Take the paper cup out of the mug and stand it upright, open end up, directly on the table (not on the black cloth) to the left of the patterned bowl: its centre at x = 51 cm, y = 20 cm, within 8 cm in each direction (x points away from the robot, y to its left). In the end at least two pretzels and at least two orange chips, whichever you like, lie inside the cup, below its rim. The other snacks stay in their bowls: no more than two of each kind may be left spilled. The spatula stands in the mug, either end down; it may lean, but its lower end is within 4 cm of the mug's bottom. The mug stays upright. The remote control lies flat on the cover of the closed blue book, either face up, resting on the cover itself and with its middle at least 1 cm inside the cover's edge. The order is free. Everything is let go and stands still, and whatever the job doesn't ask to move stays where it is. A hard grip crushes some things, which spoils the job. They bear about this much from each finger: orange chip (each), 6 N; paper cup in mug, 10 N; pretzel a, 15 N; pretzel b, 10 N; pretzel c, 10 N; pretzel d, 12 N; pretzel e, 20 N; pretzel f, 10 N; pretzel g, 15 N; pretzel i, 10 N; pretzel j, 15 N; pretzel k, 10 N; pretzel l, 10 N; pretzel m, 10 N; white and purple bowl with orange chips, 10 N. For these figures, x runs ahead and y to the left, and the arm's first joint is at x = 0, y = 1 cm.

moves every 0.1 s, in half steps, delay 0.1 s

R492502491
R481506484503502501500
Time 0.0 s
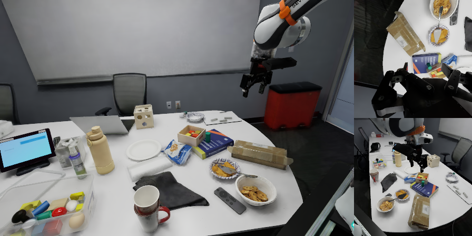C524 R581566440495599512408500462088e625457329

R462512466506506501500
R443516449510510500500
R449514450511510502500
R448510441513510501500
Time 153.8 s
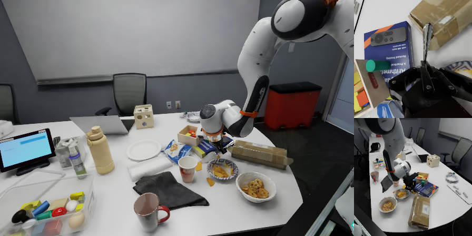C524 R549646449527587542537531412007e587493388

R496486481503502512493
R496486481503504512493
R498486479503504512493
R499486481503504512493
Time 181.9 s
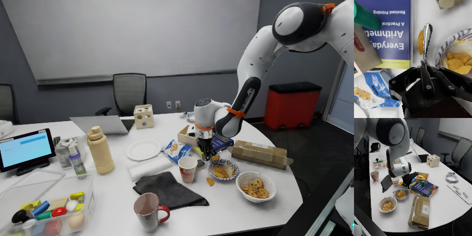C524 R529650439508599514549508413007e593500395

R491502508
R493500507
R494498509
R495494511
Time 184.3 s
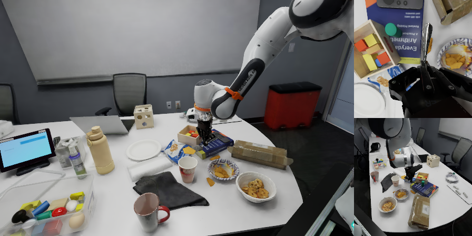C524 R528630446505599512550508414007e601490392

R510466472
R512472468
R512476465500496500493
R510480462
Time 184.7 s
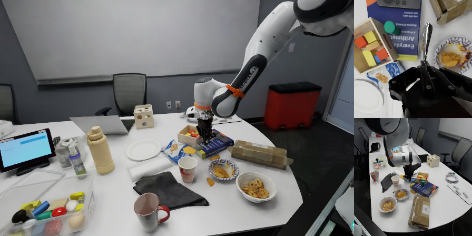C524 R529628442505599512552507415007e602487390

R507482461501496502493
R506484462
R503484462
R501484463502498503493
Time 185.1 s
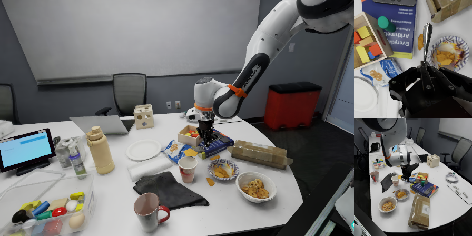C524 R529628437506599511555505416007e602485388

R501484466
R499484474505500504493
R499484477505502504493
R498486479505502504493
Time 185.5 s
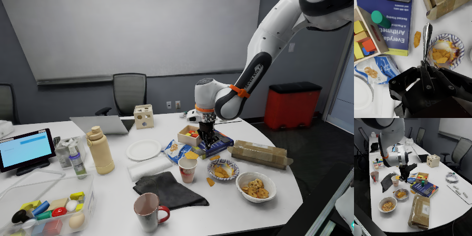C524 R530628433507599510556505417007e602484387

R498486482506502505493
R496486483506502505493
R497486485506500505493
R498486489505500504493
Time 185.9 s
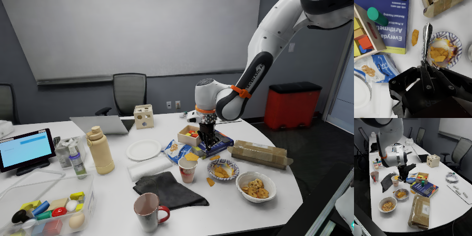C524 R529628430507599510556504418007e602483386

R497486492505502504493
R497484495506502505493
R496486498506502505493
R497486499506502505493
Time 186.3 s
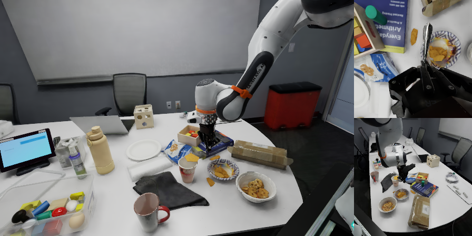C524 R530628429507599510557504418007e601482385

R497486499505502504493
R497486499505502504493
R497486499505502504493
R497486499505502504493
R497486499505502504493
R497486499505502504493
R500490500
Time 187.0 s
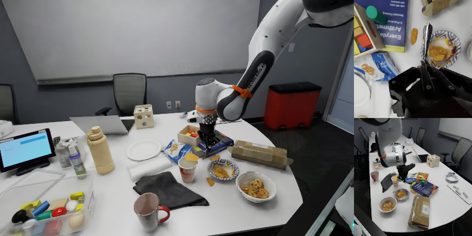C524 R529626429505599511556506418007e602482384

R500494500
hold
hold
hold
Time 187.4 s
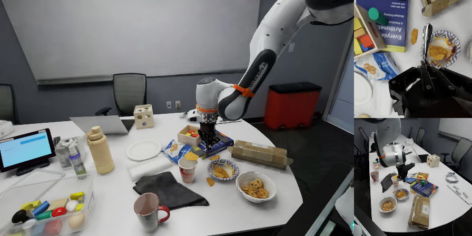C524 R529626429505599512556507417007e602481383

hold
hold
hold
R499502503503500498493
R498500501504500495493
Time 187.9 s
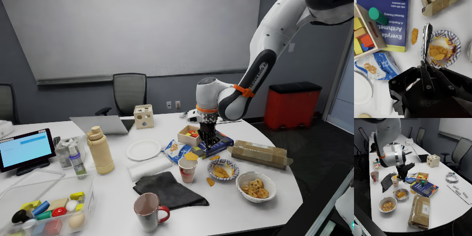C524 R529626429505599512556508417007e601481383

R498498501505500494493
R497496502508500490493
R498492504508500487493
R501492504509502484493
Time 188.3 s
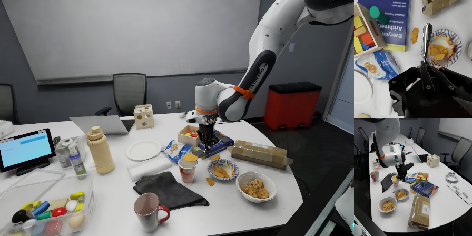C524 R528626427507599515557509418007e600480382

R498490508510502483493
R498490511510502483493
R498490511509500482493
R498488511509500482493
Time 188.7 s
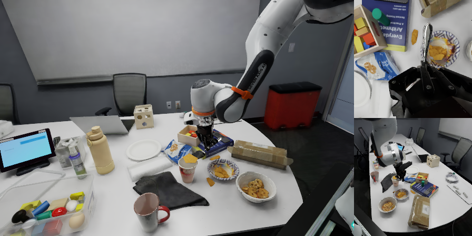C524 R527624427512597519557509418007e597480380

R498488511511502480493
R498488511511502480493
R498488511511502480493
R497488509511502480493
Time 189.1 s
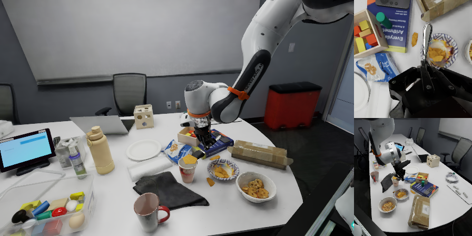C524 R527623426520595524558508419007e594480378

R497488509514502481493
R497488509512502479493
R498490508511502480493
R497490509511502480493
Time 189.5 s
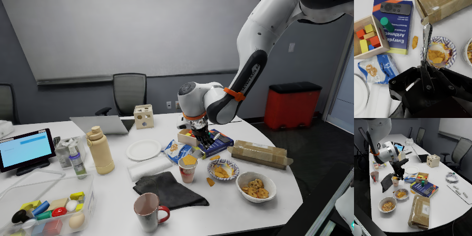C524 R526621426527592529558509419007e590480376

R497492509511502480493
R496494508511502480493
R495496506511502480493
R493498505511502480493
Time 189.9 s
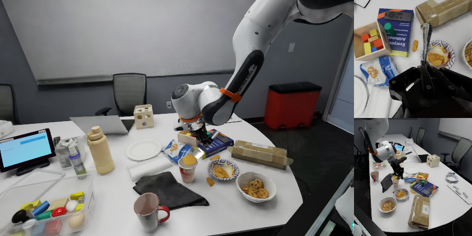C524 R526618426533588535559509420007e587480374

R491502504510502479493
R491504504510502479493
R488506503510502479493
R488508503508502480493
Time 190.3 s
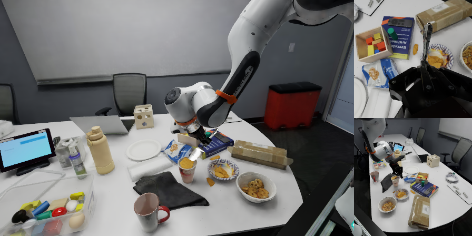C524 R525616425540582540560510420007e584481373

R488508503510504479493
R489508502510504479493
R489508502509504477493
R488508501509504477493
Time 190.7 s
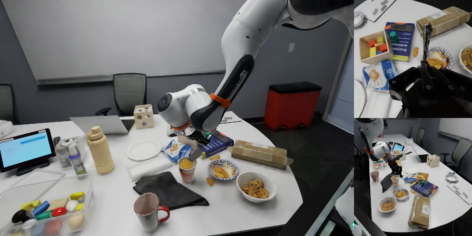C524 R524614425546576545560510421007e579484372

R488508501509504477493
R488508501510504479493
R488508501510502479493
R490508500510504479493
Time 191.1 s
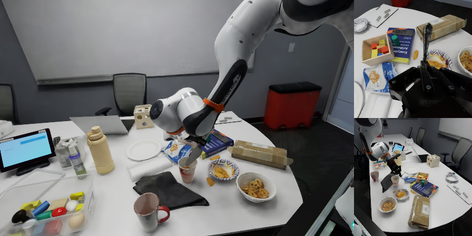C524 R522613424552570549561509421007e575487371

R490508500509504477493
R493510500508504480493
R493510500506504481493
R497510502503504486493
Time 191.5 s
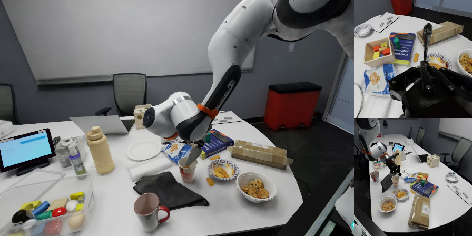C524 R521612423557563552562509422007e571490369

R501508504502504489493
R506498508500504490493
R510490508499504491493
R513480508499504491493
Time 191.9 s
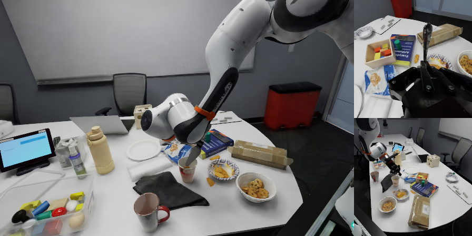C524 R521611424558562553562509422007e570490369

R515470507497504492493
R519460506497502492493
R522456507494502492493
R527458504494502492493
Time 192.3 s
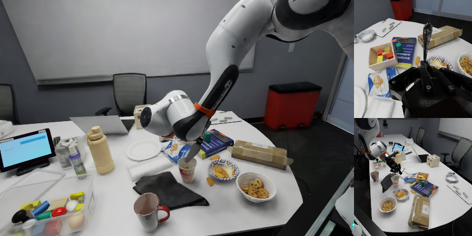C524 R520606426558561554561512422007e571489368

R530462498492502491493
R532472493490502490493
R529480490490502490493
R525488487490502490493
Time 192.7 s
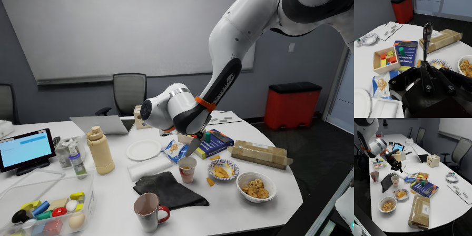C524 R521601428558560555561512422007e573486367

R524496486489502491493
R523500487489502491493
R523500487489502491493
R521502488490502492493
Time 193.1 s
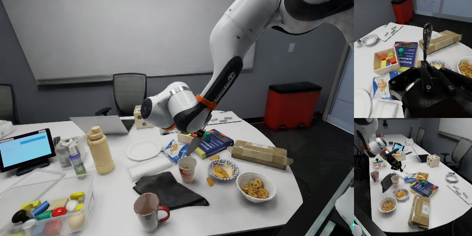C524 R522600428558560555561512422007e573485367

R521500488490502492493
R520500486490502492493
R520502486490502492493
R518502488490502492493
R518502488490502492493
R518502488490502492493
R518502488490502492493
R518502488490502492493
R516500489493502493493
R512500492494502495493
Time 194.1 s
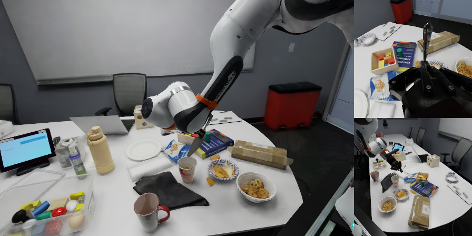C524 R524601427560560553561508421007e574485367

R505500494
R502500496
hold
hold
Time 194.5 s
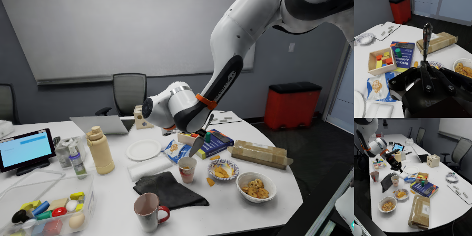C524 R525601426561560552561507421007e574485367

hold
hold
hold
hold
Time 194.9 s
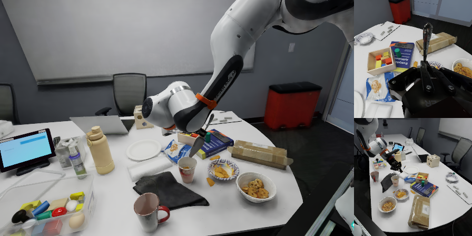C524 R525600426561560552561506421007e574485367

hold
R506502501
R516502501500504500493
R537506501500510500493
R557510502502514499493
R579514502503520501493
R593518502506524501493
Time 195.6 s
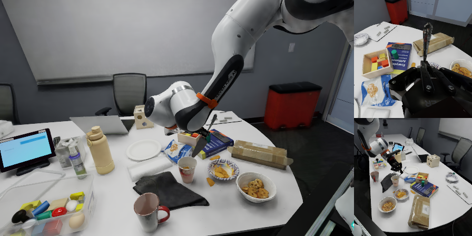C524 R531602426565560547556504417007e576485369

R587516499507522503493
R587520496507522503493
R588526493506522505493
R583528494507522507493
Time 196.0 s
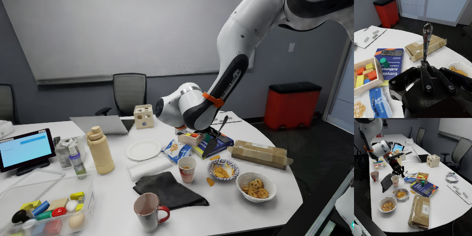C524 R544605426571558539546503411007e579484371

R585534493506524508493
R586538494506524508493
R583540494506524508493
R585542493508524509493
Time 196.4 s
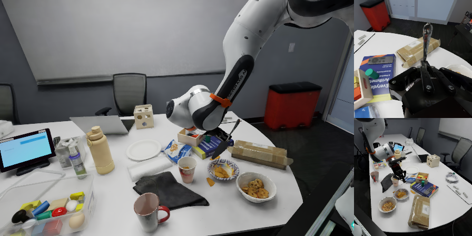C524 R557610425575559530535503406007e582483372

R584544491508524509493
R575540492508522509493
R565540492507520507493
R554540494507516507493
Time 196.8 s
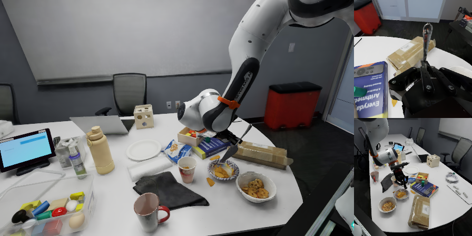C524 R569615424578559522524504403007e584483375

R544538494507514507493
R531540496507512507493
R521542498505508507493
R512542499505506507493
